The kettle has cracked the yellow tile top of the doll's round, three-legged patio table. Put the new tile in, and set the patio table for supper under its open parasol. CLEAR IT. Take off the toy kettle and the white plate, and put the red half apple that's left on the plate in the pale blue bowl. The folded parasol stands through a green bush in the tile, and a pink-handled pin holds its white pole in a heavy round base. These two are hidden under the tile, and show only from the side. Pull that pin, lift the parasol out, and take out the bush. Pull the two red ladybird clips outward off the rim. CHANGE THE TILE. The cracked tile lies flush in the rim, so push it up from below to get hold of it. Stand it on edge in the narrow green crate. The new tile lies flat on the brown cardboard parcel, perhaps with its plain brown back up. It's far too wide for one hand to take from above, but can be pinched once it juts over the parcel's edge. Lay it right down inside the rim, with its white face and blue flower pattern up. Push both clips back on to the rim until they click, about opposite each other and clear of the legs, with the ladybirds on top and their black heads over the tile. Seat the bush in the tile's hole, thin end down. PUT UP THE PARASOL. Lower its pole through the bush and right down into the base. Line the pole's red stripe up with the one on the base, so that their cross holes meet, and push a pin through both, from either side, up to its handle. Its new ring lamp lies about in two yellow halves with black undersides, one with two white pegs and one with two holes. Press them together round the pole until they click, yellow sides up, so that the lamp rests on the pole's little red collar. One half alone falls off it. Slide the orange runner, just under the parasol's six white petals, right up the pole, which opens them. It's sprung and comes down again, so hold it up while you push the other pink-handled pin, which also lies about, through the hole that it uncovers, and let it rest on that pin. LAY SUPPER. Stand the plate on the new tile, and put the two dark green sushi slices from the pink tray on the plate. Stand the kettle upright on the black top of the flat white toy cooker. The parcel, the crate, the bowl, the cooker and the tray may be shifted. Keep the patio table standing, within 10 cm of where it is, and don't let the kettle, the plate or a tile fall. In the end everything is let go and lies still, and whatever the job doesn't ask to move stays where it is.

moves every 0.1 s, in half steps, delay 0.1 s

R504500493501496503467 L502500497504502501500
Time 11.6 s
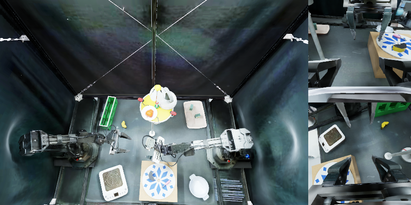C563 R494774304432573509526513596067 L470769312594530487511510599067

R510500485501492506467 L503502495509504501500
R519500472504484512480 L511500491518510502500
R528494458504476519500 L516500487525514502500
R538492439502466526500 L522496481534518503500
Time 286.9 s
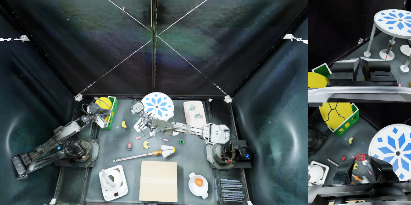C563 R486751346464585539575501566040 L440744360564545561431501572000

R521458519503500507490
R521460516503500507490
R522460517503502509490
R524460521504502508490
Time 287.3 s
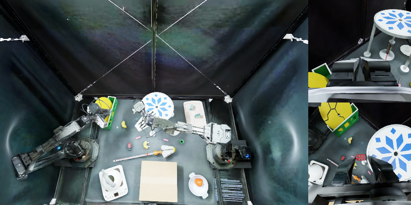C563 R487751347464585539574501567040 L440744360564545561431501572000

R526462527503504507490
R526464527503504507490
R525464524503502507490
R523462520504502508490
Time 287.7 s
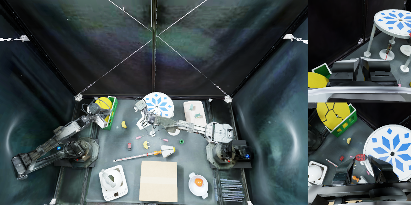C563 R489751350464585539575502566040 L440744360565545561431501572000

R521462519504502508490
R521464519503502507490
R522464522504502505490
R524464525504504505490
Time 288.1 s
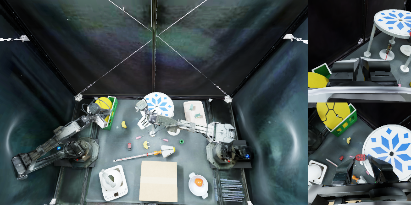C563 R490751350463585538574502567040 L440744360565545561431501572000

R523464527506504506490
R522464524506504506490
R521462526506506506490
R521464526504506505490
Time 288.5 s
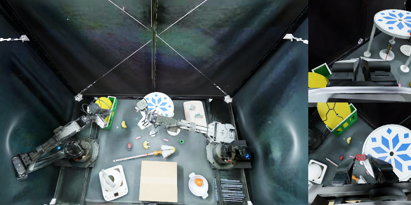C563 R490751349462585538574503568040 L440744360565545561431501572000

R522464529504506505490
R520464528504506505490
R520464528504506505490
R500500500500500500490
R500500500
hold
R504496505
R503492502
R504492501
R503492502
R503484502502500501517
R502476504502500504517
R502468504504498505514
R501454506503498509500
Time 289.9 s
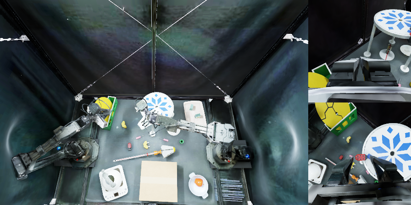C563 R490752349463585537573502568055 L440744360565545561431501572000

R501454503503498509500
R502454504504500508500
R509436501503500509500
R512420496502500511500
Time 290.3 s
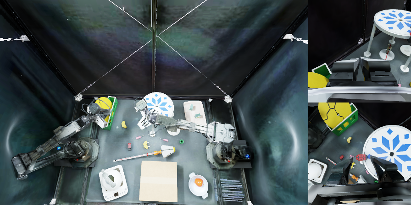C563 R490750349463585537573502569056 L440744360564545561431501572000

R511412488502496511500
R508406484505492511500
R491428470506482509500
R475448455507472507500
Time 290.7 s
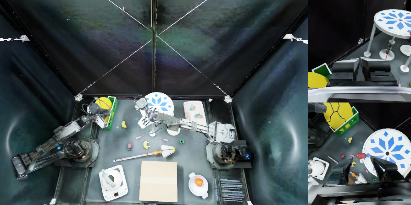C563 R490743348461585536571502571056 L440744360564545561431501572000

R460470437506464506500
R450484431506458506500
R446500433506456506500
R448506434506456506500
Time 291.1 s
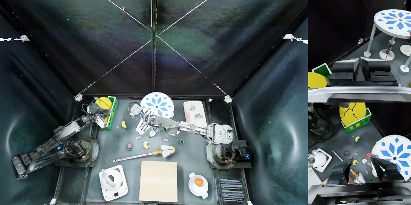C563 R483743339454584529553500585056 L440744360564545561431501572000

R465494455503472507500
R472504460501474506500
R470516458502470504500
R473520461503472502500
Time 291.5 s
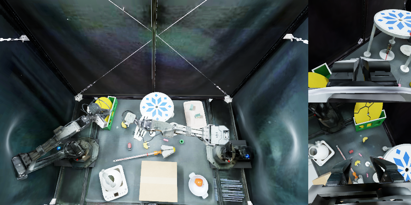C563 R477748332450584520535499594056 L440744360564545561431501572000

R474532456502470501500
R472538455502466501500
R477532463502470501500
R479536470501472503500
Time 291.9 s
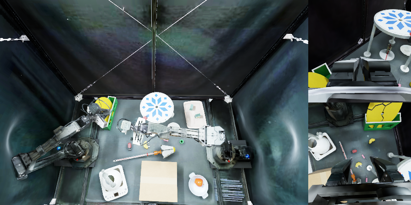C563 R471757326449585511517497599056 L440744360564545561431501572000

R478546471501470503500
R482540476499474502500
R486540486499476502500
R489538491498476503500
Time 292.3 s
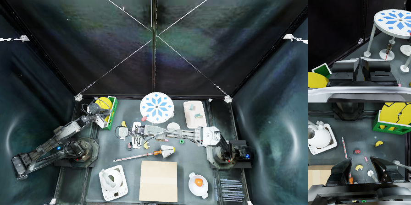C563 R468769321449586502498497600056 L440744360564545561431501572000

R490536493497480505500
R493524500497486505500
R497514505497490505500
R498506506499492504500
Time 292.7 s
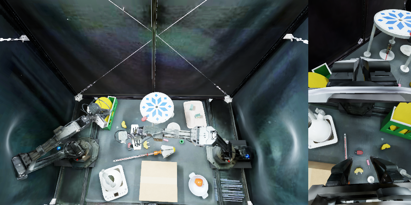C563 R466778319450586494485498599056 L440744360564545561431501572000

R498502506499494504500
R498496506498494506500
R499494504498496506500
R499492504499496504500
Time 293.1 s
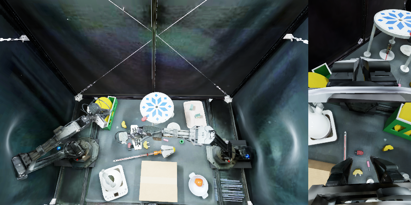C563 R466783320450586491480499598056 L440744360564545561431501572000

R498490506
R499488504499498504500
R498484503498498506500
R498480506498498506500
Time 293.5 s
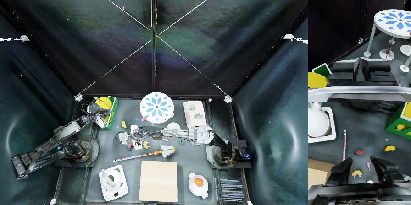C563 R466786320451586489478499597056 L440744360564545561431501572000

R499478504
R498476506
R501476503
R499474504
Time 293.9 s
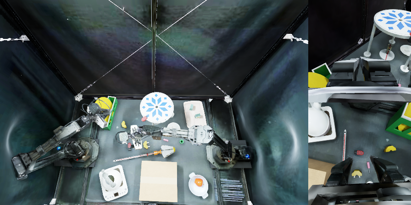C563 R466786320451586488477500597056 L440744360564545561431501572000

R499474504
R499474504
R499472504
R499476504
R501476503
R499476502
R499476502
R499476502
R499474502
R498476499
R499474502
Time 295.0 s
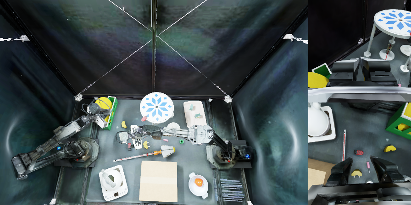C563 R466786320451586488477500597056 L440744360564545561431501572000

R499484502
R499486502
R499488502
R499488502
R499488502
R499488502
R500490500
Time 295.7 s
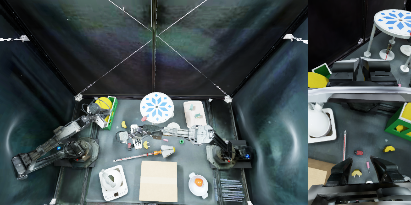C563 R466785320450586488477500597056 L440744360564545561431501572000

R499492502
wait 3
R498500499
R498502496502502501500
R493518493502506501500
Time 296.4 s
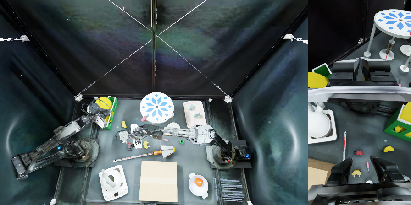C563 R466784321449585489477499597056 L440744360564545561431501572000

R489530491502508501500
R489548483501508498500
R491564477499508494500
R494570477498506492500
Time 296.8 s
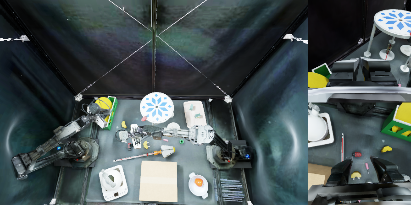C563 R464786322446584493483498599056 L440744360564545561431501572000

R493568481500504493500
R491556484501504496500
R490550486
R492542483
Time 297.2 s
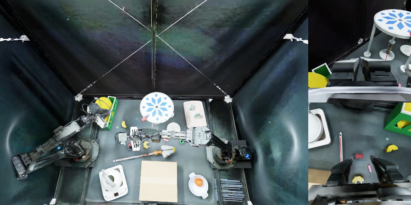C563 R462793320447585494487498599056 L440744360564545561431501572000

R493536486
R490532486
R490532486499500497500
R491528484
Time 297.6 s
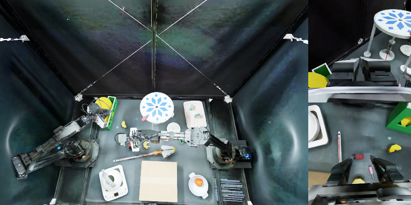C563 R462796320448585495487498599056 L440744360564545561431501572000

R493526486
R493526486
R494522484
R494518487
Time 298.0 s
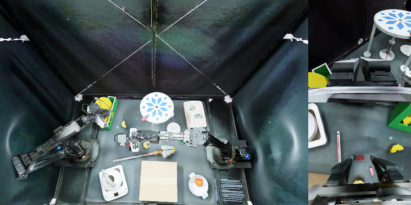C563 R461798320448585495488498599056 L440744360564545561431501572000

R496516485
R496518485
R496518485
R496516488
R496516488
R497518486
R497518486
R496516488
R496516488
R496516488
R498520484
R497518486
R498514489
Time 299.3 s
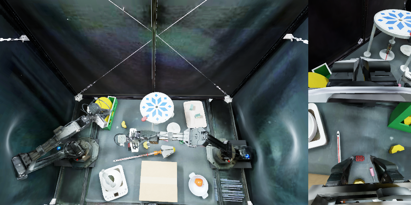C563 R461799319448586495488498599056 L440744360564545561431501572000

R498510492
R498512492
R498512492
R500512493
R498510492
R498510492
R500512493
R498510492
R498508492
R498512492
R498512492
R501516491
R502524489499500497500
R507532490499500494500
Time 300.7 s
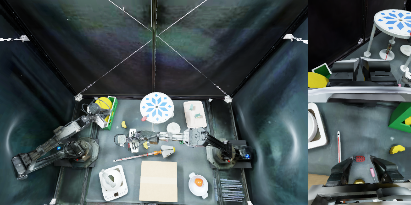C563 R460799319448585495488498599056 L440744360564545561431501572000

R509536489497500493500
R509530489499500494500
R511532488498500492500
R509536487498500492500
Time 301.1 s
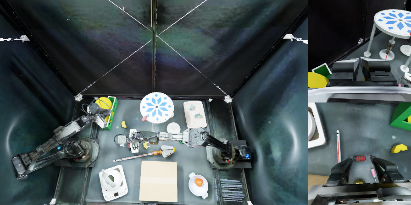C563 R461801319449586495488499599056 L440744360564545561431501572000

R508534488499500494500
R505526489
R505524489499500494500
R507524490
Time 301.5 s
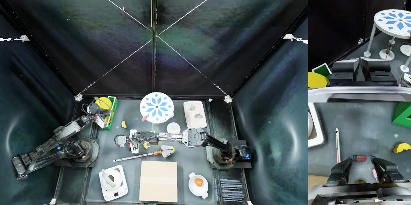C563 R461803319450586495489500599056 L440744360564545561431501572000

R507522490
R504516491
R503514492
R501512491
R503514492
R501512491
R503514492
R501514491
R501514491
R501514491
R502514489
R501512491
R501512491
R501512491
R501512491
R501514491
R502514494
R501512491
R502514489
R501512491
R500512493
R501512491
R501512491
R501512491
R501514491499500497460
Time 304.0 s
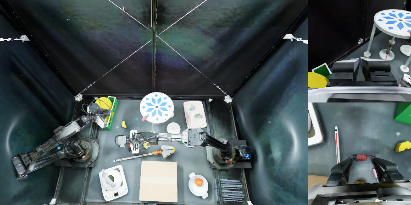C563 R462804318452587494489500599056 L440744360564545561431501572000

R500512493501500498460
R501512491501498498460
R501512491501498498461
R503512492499498497461
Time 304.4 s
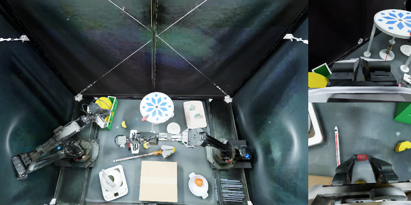C563 R462804318451587495489500599041 L440744360564545561431501572000

R503514492499498497461
R501512491
R503514492
R502512494
R501512491
R498508492
R497506491500498500490
R494484494501498503490
R491460496501498506490
R494438494
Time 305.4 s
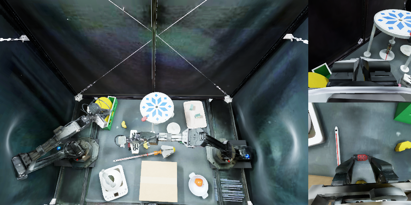C563 R462804318452587494489501599040 L440744360564545561431501572000

R497420491
R512406493502502504490
R522400493502506501490
R533390493502510501490
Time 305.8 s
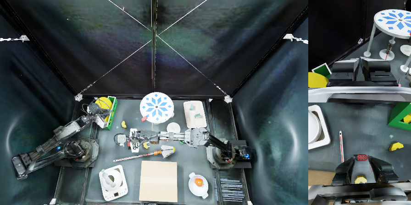C563 R463793318451587495490500600040 L440744360564545561431501572000

R545388494500510500490
R554388505500512500490
R560390518501514498490
R563398535501518498490
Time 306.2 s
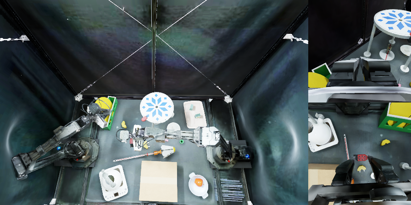C563 R470773319450587498497500600040 L440744360564545561431501572000

R567404544501518498490
R571412559501520498490
R572420565501520498490
R574430573499522497490
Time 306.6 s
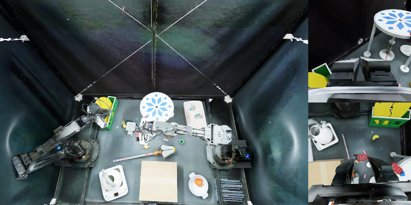C563 R481755325450587504508500600040 L440744360564545561431501572000

R573436578499522497490
R568454574499522497490
R562466570499520497490
R553476561499518497490
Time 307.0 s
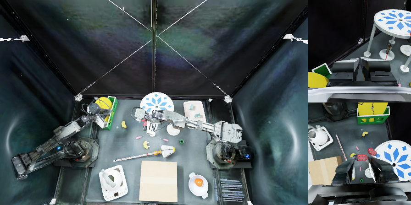C563 R493743338451587510520500598040 L440744360564545561431501572000

R553484561499516497490
R553486564499516497490
R551490565499516497490
R552494566499518497490
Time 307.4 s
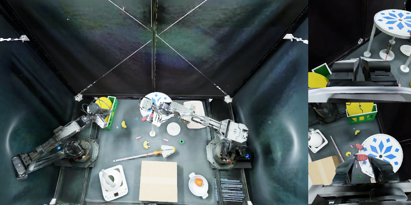C563 R502738349452587515530501595040 L440744360564545561431501572000

R551500568499516497490
R551500568499518497490
R553504569498518496490
R553510569499518494490
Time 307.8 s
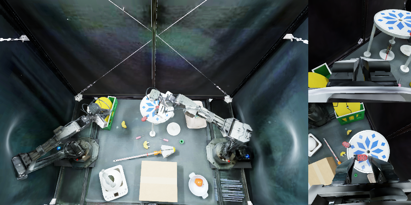C563 R511736360454587520540501592040 L440744360564545561431501572000

R552512570498518496490
R550514569499518497490
R553518569499518497490
R551516568499518497490
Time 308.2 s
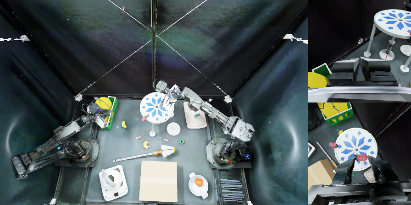C563 R520736372457587524550501586040 L440744360564545561431501572000

R548528568498516496490
R546536569498516496490
R547546570498518496490
R530540549498512496490
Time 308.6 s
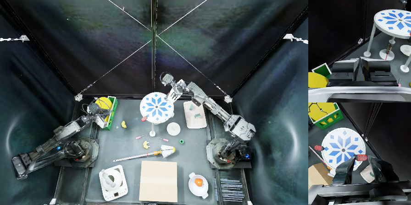C563 R528737383460587529559500581040 L440744360564545561431501572000

R528546548496510495490
R532556553496512495490
R539560560495516497490
R537562556495516497490
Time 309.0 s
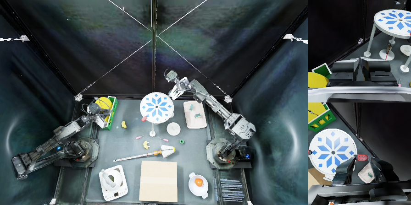C563 R534742392462587532565500576040 L440744360564545561431501572000

R528564545496512495490
R518560534496510495490
R501554513496506495490
R493548500495502497490
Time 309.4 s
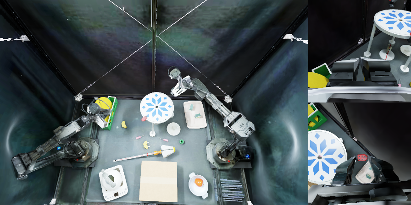C563 R539748398465587535570500571040 L440744360564545561431501572000

R491542496495502497490
R487536491
R484530487
R483528486496498495490
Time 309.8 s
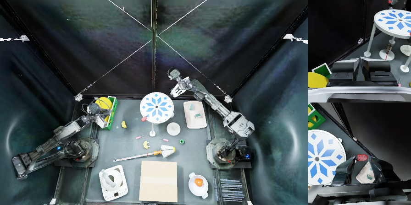C563 R538750398465587535572501570040 L440744360564545561431501572000

R487520487
R491510489499500497490
R493510493
R493510496
